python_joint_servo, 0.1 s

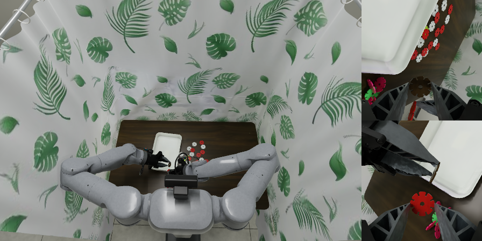R joints -12 -51 -32 -126 124 -5 -29, 253 74 122, 19 63 -75, 39 -75 -53, 31. L joints 10 -24 35 -104 -157 35 1, 298 94 118, 0 -81 -59, 39 -54 75, 31. Camera -122 -12 1320, 52 3 -85, 3 -100 -1
right.servo_j([-0.212, -0.882, -0.554, -2.192, 2.164, -0.089, -0.514])
right.gripper.move(0.031)
left.servo_j([0.170, -0.413, 0.606, -1.807, -2.733, 0.613, 0.009])
left.gripper.move(0.031)

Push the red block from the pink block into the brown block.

right.servo_j([-0.209, -0.882, -0.549, -2.188, 2.166, -0.090, -0.512])
right.gripper.move(0.024)
left.gripper.move(0.024)
